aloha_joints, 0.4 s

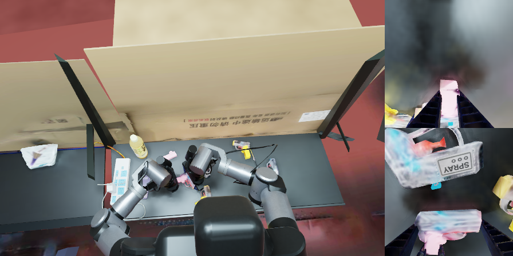R joints -62 -15 62 -69 -62 75 33, 323 50 21, -8 14 -99, -89 -46 0, 89. L joints -28 37 -35 -100 50 80 -61, 323 121 18, 2 -21 -98, 95 30 -4, 23. Camera 66 51 1367, 37 -2 -93, -6 -100 0
[-0.495, 0.648, -0.618, -1.743, 0.864, 1.400, -1.069, 0.22, -1.076, -0.266, 1.082, -1.206, -1.090, 1.305, 0.577, 0.86]

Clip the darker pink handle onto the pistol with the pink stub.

[-0.500, 0.641, -0.621, -1.724, 0.868, 1.399, -1.063, 0.00, -1.078, -0.266, 1.091, -1.198, -1.094, 1.296, 0.575, 0.47]
